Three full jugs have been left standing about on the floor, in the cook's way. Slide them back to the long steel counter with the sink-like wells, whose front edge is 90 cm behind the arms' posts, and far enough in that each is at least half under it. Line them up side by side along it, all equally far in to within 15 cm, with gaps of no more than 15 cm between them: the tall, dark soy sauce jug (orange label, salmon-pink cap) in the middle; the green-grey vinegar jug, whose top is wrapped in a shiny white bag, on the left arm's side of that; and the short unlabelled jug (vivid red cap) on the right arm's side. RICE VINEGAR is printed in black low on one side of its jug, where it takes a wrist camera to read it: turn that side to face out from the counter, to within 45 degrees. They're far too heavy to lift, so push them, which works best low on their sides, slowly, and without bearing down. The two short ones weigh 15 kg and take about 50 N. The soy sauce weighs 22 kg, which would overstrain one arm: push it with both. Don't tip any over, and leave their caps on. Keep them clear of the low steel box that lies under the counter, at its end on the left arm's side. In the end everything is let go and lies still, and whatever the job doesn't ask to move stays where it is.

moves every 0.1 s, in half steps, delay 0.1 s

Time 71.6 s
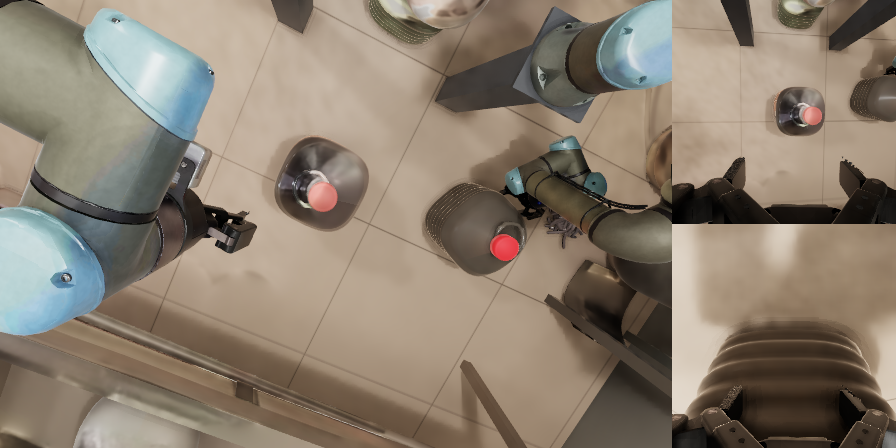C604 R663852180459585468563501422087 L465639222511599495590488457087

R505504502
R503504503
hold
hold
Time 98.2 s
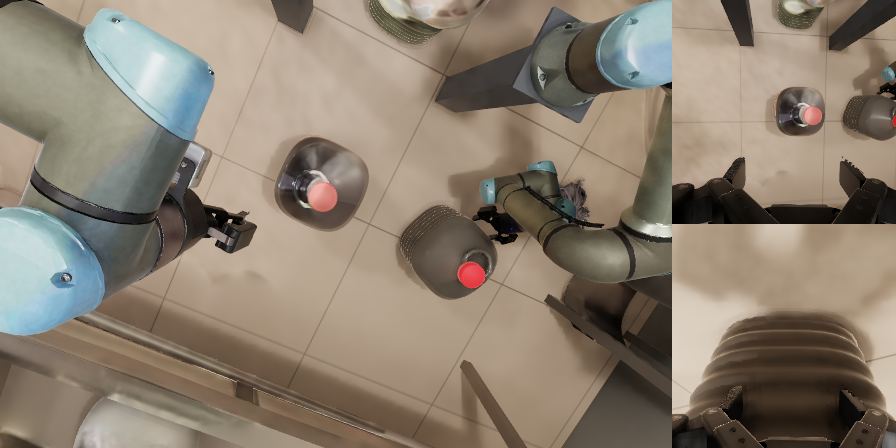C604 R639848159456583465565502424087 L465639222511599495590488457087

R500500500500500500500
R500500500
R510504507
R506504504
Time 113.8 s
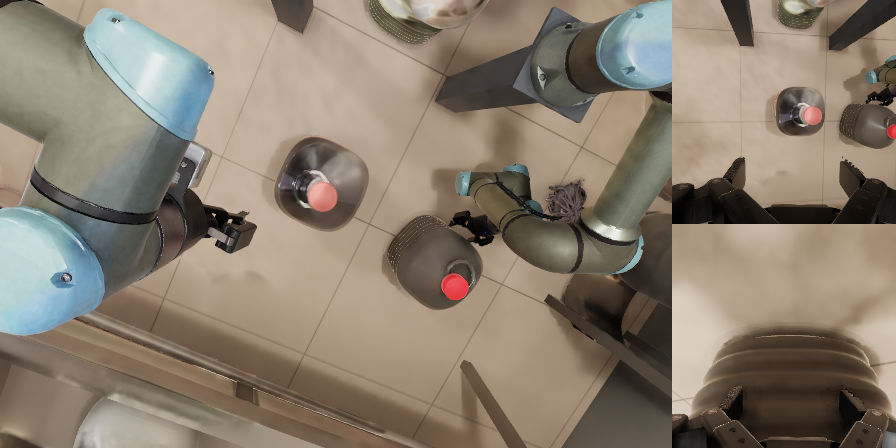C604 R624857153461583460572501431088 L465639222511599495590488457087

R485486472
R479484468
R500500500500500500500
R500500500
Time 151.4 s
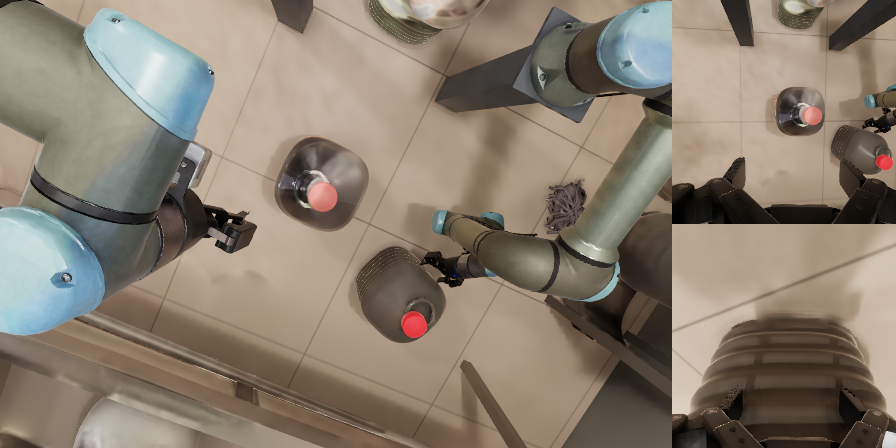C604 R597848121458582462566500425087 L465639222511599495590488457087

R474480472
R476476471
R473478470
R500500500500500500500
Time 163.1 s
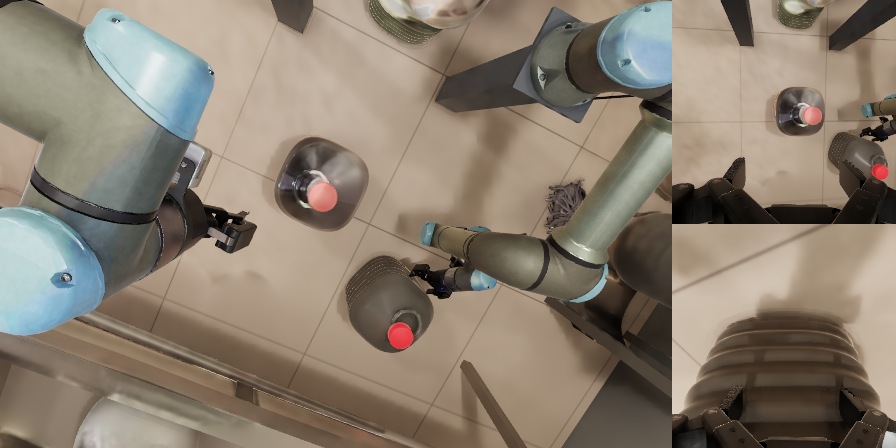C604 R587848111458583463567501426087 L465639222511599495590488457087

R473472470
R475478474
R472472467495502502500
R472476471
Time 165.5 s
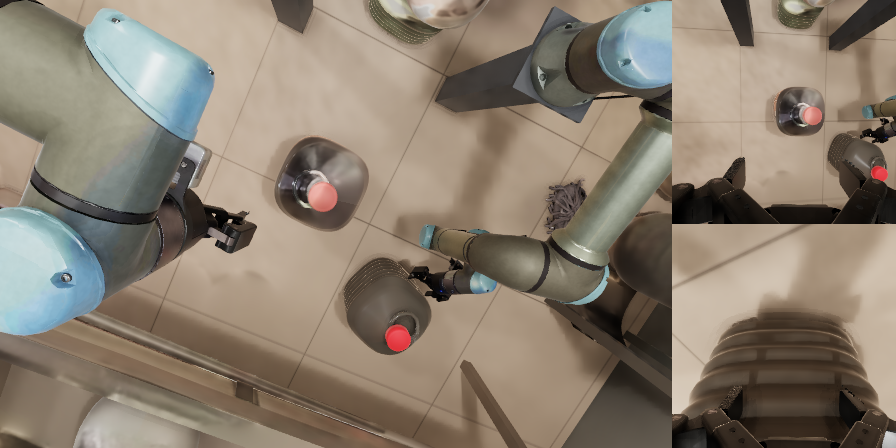C604 R586846109457583463566501425087 L465639222511599495590488457087

R470476472
R500500500500500500500
R500500500
R509506505
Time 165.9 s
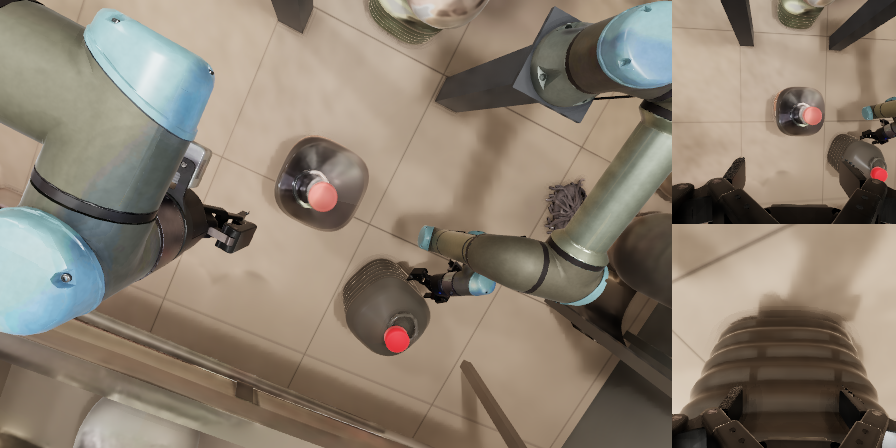C604 R585845108457583463566501425087 L465639222511599495590488457087

R506504504
R503504503
R503512507498502501500
R506524508
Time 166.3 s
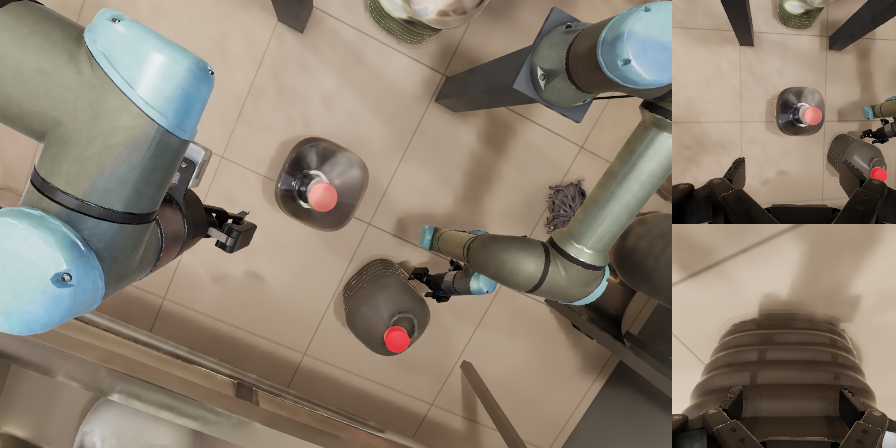C604 R586846108457583463566501425087 L465639222511599495590488457087

R508534512496502502500
R507530510
R504530509
R500532504
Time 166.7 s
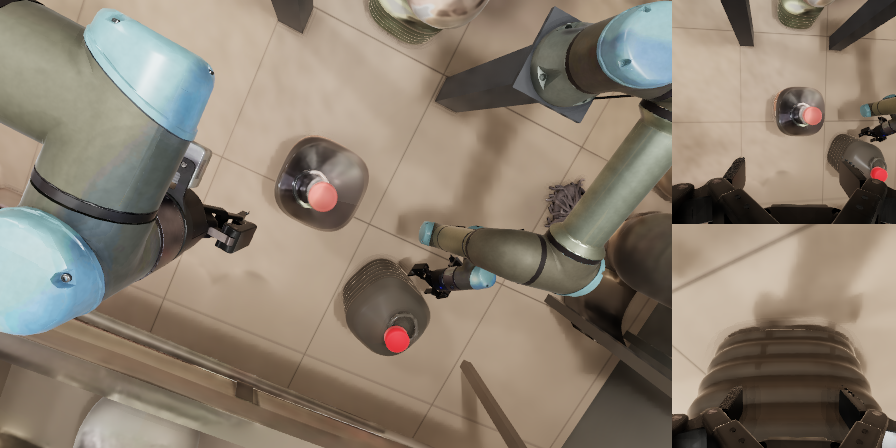C604 R587850110456582462565500424087 L465639222511599495590488457087

R498538505
R498528505
R493514499
R487504491
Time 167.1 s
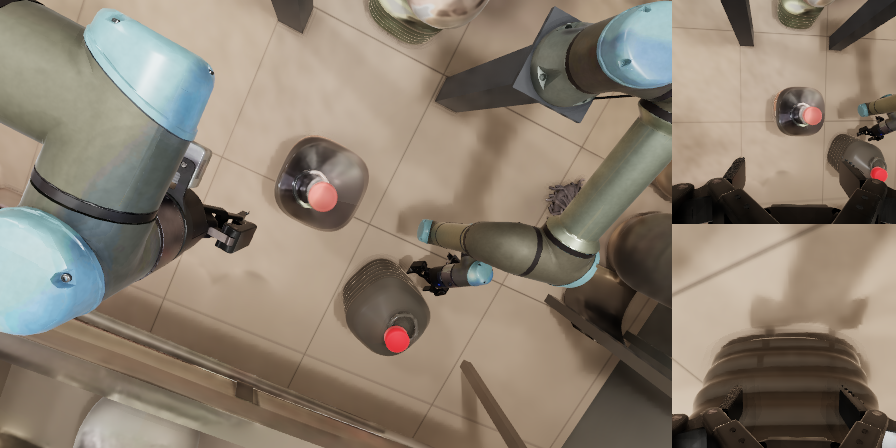C604 R586856110456581462565500424087 L465639222511599495590488457087

R482496484
R482488484
R485486487
R490486487
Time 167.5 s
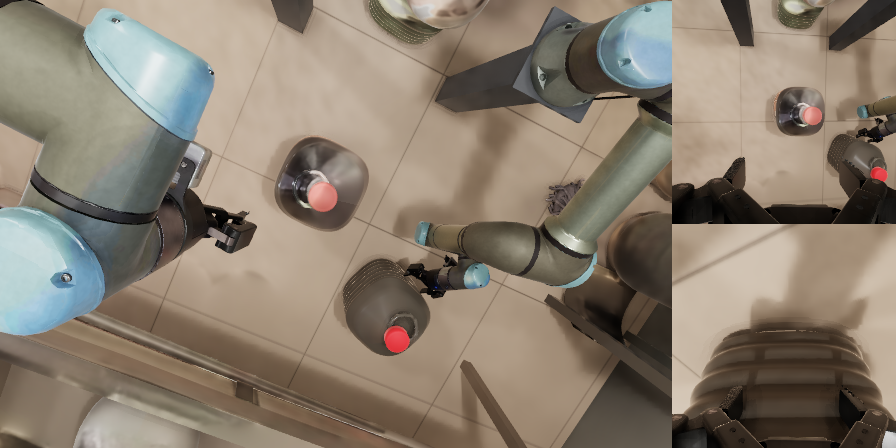C604 R584855107457582462565500424088 L465639222511599495590488457087

R491486489
R490484487
R487482486
R485482482
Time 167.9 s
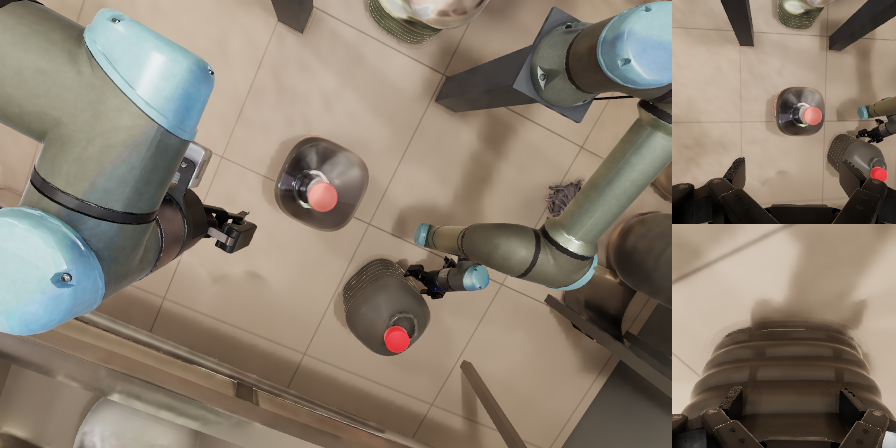C604 R584854108457582463566500424088 L465639222511599495590488457087

R483482481
R482480480
R479478479
R481478478
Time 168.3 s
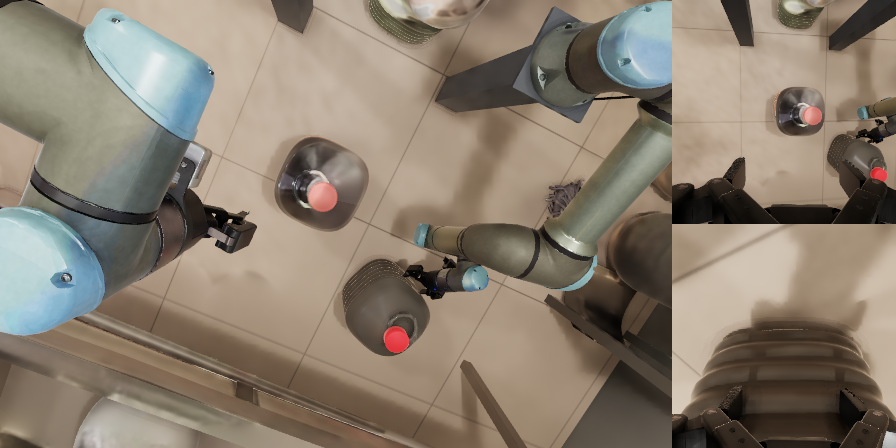C604 R583854107457583463566501424087 L465639222511599495590488457087

R478478475
R471470465495502502500
R473478470
R500500500500500500500
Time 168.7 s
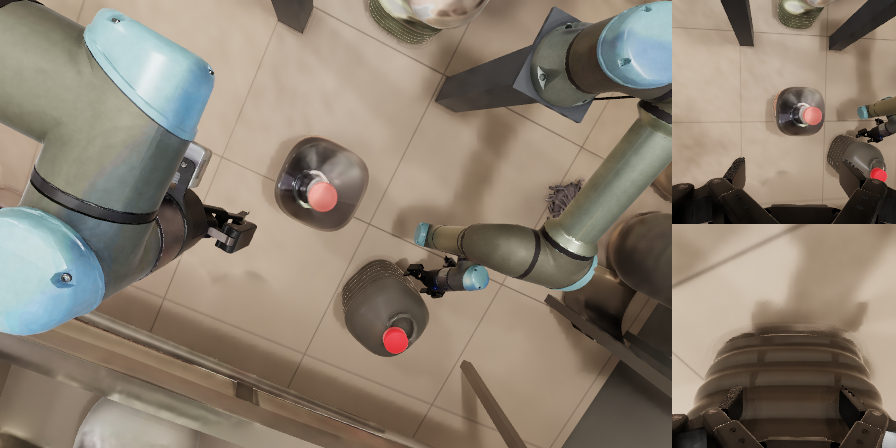C604 R583854107457583463566500424087 L465639222511599495590488457087

R500500500500500500500
R507502510
R505502506
R502504505
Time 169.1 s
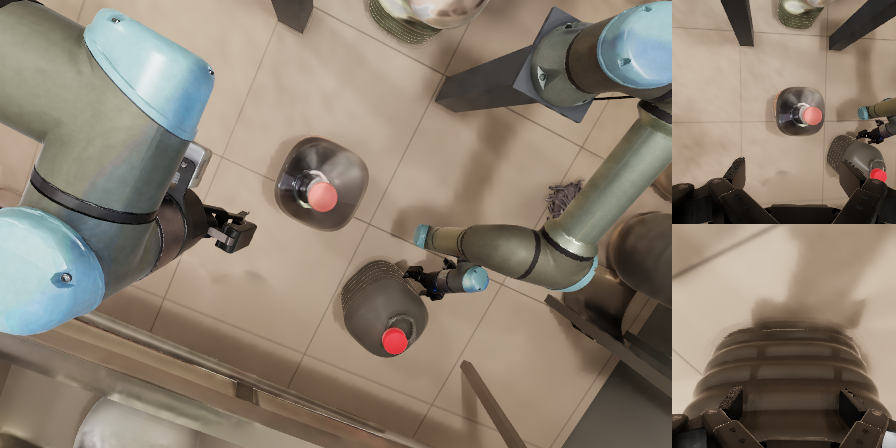C604 R583853107457582463566500424087 L465639222511599495590488457087

R496494495
R488486488498498501500
R485482487
R488484488
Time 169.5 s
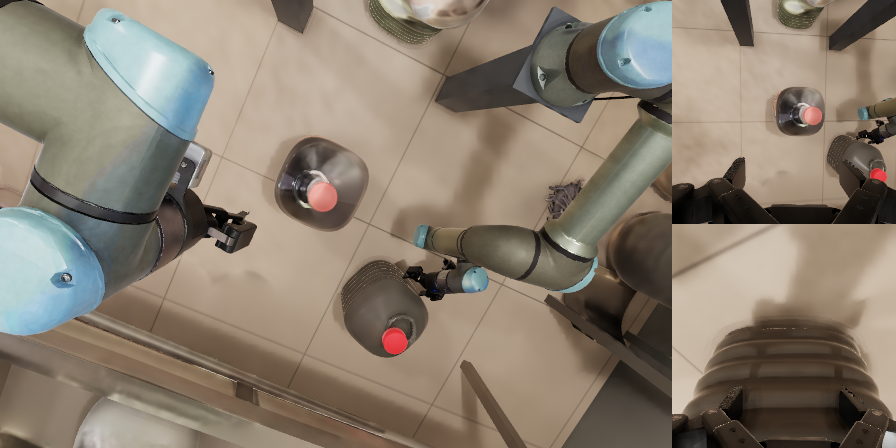C604 R582852106457582463566500425088 L465639222511599495590488457087

R489484490
R487482486
R486482484
R485480481
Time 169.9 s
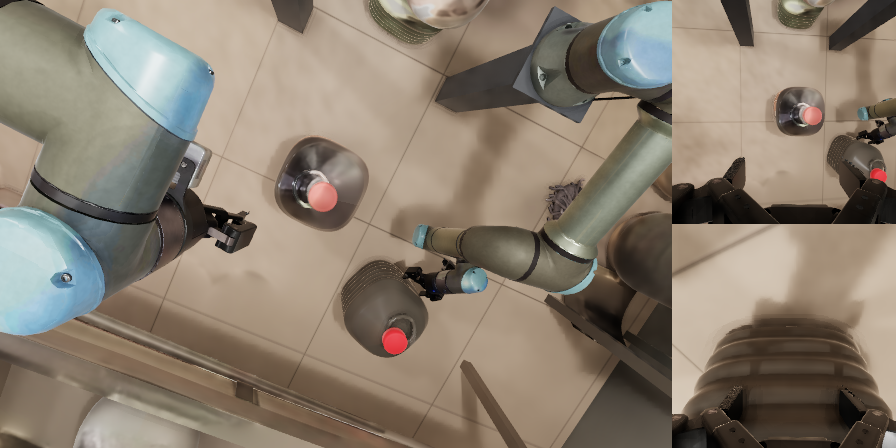C604 R582852107458583463566501425088 L465639222511599495590488457087

R482480480
R479478479
R481478478
R480478476
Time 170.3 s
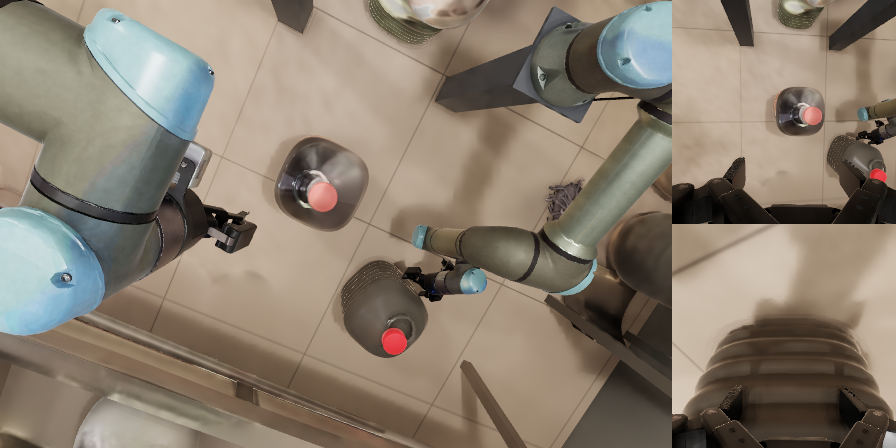C604 R581852107458583463566501425088 L465639222511599495590488457087

R479476472
R477476473
R475478469
R477478473
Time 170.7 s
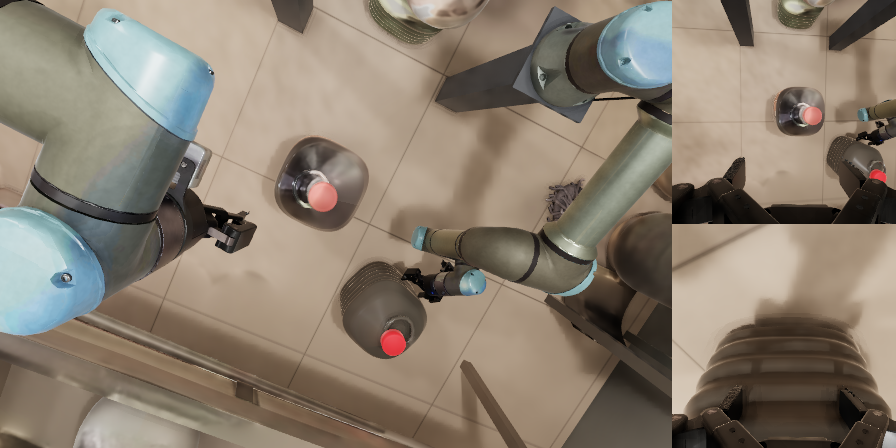C604 R581851106458583463567501425088 L465639222511599495590488457087

R473480470
R500500500500500500500
R500500500
R506502508
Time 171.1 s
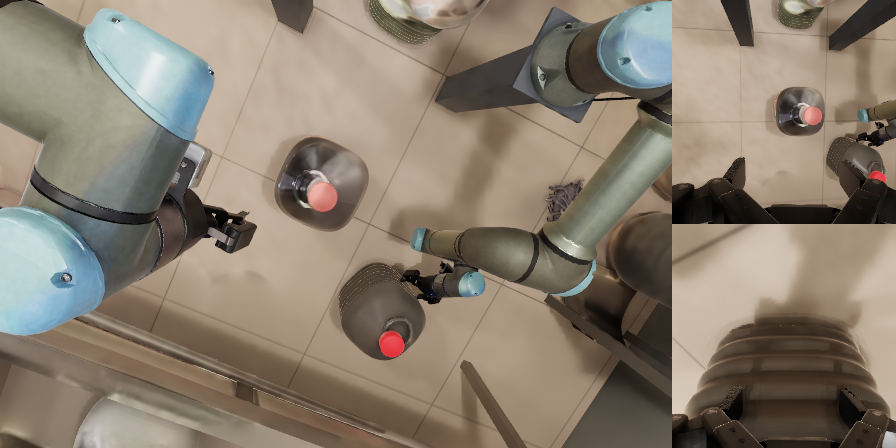C604 R580851105458583463567501425087 L465639222511599495590488457087

hold
hold
R496490491496504502500
R490482483495506502500
R489480481495506502500
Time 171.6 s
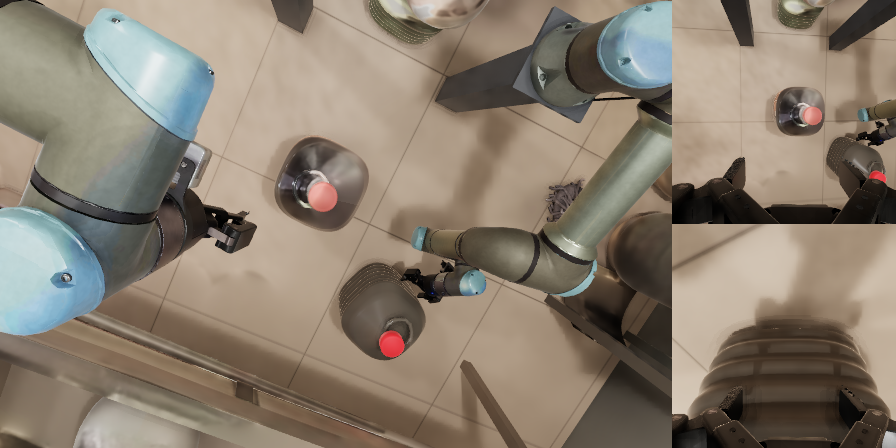C604 R580850105457582463565500424087 L465639222511599495590488457087

R491484484
R491484484
R489480481
R488478479
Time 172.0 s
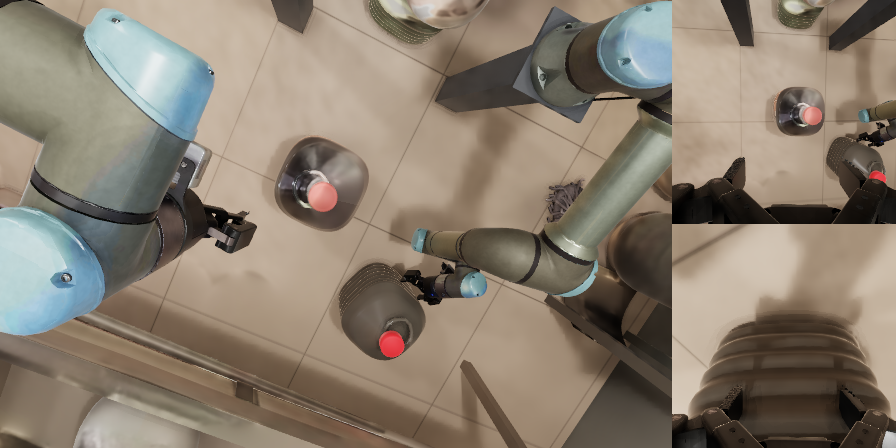C604 R580850105456582464564501424088 L465639222511599495590488457087

R482474471
R481476473
R481480478
R481478478
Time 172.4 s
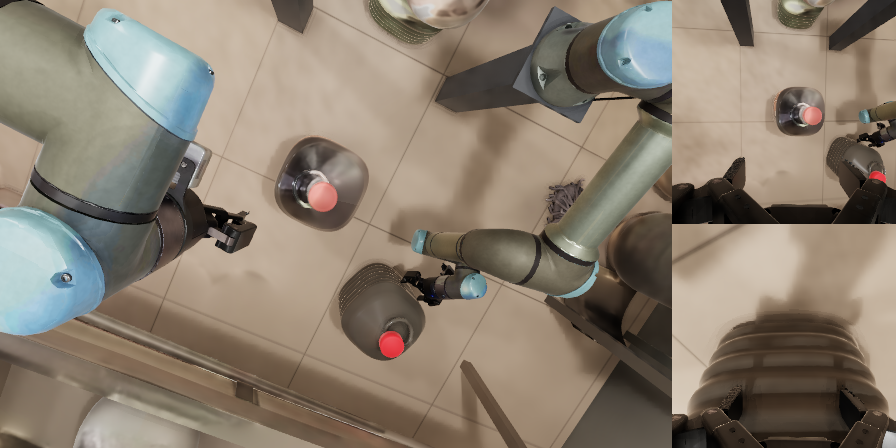C604 R580849104457583464565501424088 L465639222511599495590488457087

R479478477
R476476471
R474476477
R472478471
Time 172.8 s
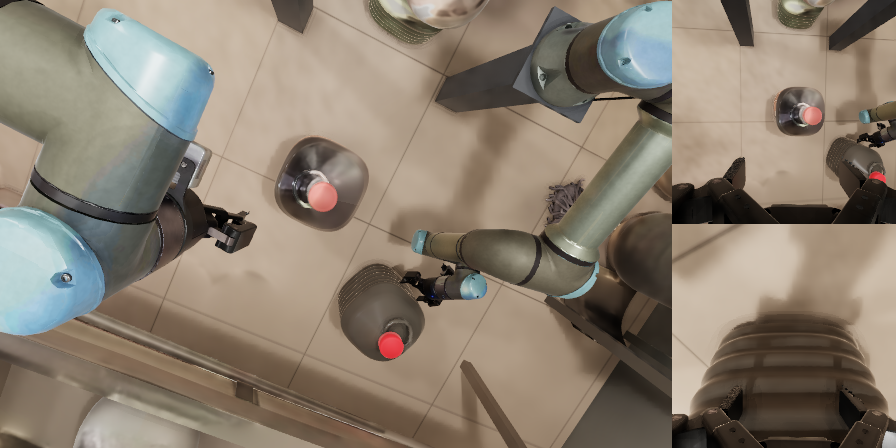C604 R579848103457583464565501424088 L465639222511599495590488457087

R474478477
R471478474
R472476473
R475482478
